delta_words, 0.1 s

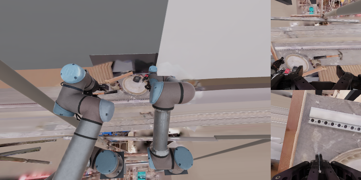R 160 944 757, 0 100 0, -97 0 -23, 3. L -239 546 438, -1 89 45, -100 0 -3, 88. Camera 967, 0 78 63, 100 0 0

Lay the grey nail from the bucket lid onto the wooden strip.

R right 10 up 32 away 7 tipaway 0 close 3
